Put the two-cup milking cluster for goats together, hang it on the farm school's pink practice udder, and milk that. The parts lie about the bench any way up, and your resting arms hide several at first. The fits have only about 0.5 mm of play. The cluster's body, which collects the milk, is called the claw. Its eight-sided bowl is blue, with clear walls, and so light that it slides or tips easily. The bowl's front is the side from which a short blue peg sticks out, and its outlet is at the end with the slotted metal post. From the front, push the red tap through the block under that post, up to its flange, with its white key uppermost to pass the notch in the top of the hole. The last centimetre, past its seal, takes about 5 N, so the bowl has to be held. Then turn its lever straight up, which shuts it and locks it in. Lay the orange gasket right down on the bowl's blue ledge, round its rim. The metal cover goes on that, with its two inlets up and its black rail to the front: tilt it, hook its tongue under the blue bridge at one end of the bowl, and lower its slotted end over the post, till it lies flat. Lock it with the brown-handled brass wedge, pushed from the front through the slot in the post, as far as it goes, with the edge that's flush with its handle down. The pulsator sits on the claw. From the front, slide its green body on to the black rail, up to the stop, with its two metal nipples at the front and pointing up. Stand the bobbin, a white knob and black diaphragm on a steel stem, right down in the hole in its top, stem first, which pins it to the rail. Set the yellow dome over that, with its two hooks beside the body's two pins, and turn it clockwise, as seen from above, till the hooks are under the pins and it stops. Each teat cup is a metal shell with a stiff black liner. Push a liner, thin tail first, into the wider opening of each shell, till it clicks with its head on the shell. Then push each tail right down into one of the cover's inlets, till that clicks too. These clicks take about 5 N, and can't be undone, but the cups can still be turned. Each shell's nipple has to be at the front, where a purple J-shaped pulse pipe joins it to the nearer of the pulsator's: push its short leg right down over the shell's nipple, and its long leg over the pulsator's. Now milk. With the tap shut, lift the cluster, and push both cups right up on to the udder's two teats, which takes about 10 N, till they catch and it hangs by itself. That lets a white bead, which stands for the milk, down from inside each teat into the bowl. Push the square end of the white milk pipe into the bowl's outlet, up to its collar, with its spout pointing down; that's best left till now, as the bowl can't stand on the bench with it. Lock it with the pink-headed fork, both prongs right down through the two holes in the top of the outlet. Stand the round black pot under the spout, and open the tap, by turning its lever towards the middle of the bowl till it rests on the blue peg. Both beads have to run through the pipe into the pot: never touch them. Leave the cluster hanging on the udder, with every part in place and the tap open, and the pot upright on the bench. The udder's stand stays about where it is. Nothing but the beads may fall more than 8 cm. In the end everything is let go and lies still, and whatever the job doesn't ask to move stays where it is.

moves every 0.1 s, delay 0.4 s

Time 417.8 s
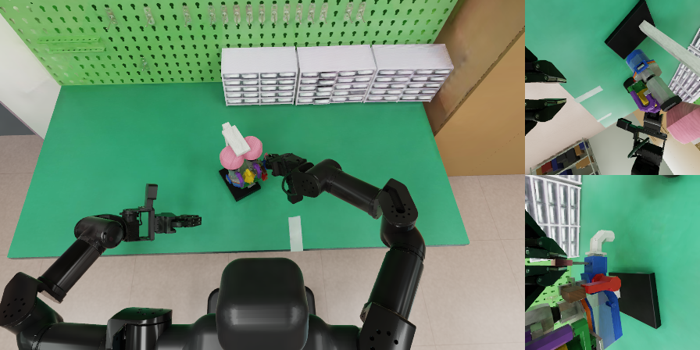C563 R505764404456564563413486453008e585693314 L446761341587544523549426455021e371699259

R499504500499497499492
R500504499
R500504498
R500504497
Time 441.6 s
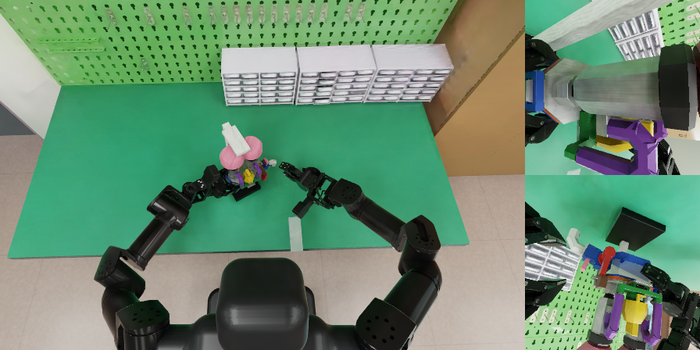C563 R519767396427528563468406505044e601711297 L478779390577541550551508415056e403732286

R519512502491512513520
R518513501491512513513
R517514501491512513500
R515512501490513512500
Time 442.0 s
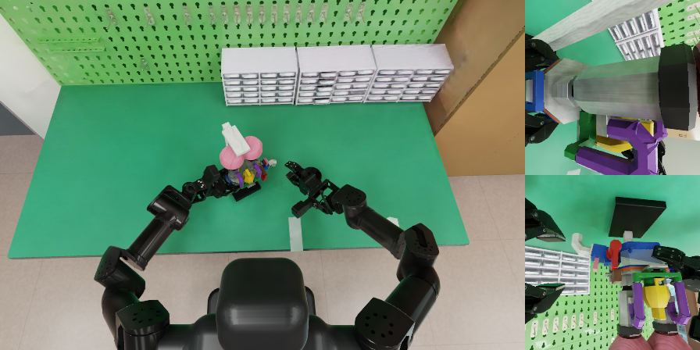C563 R524770396433521571491403521060e602716293 L478779390577541550551508415056e403732286

R515513501490513512500
R515512500490512512516
R517513501490513511516
R515512501490513511523
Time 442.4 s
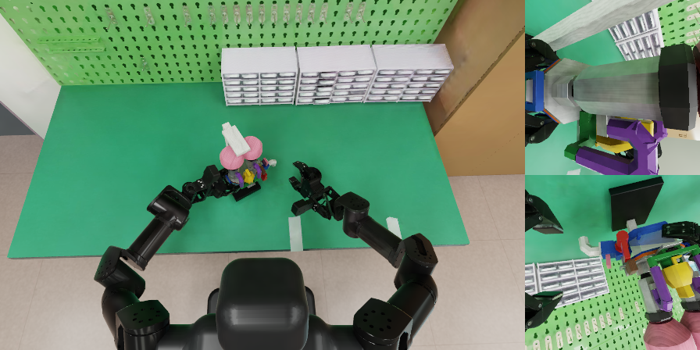C563 R528773397441518579515407533076e602721289 L478779390577541550551508415056e403732286

R515512500490512512515
R515512500489512512509
R516513501489513511500
R515513501489513510500
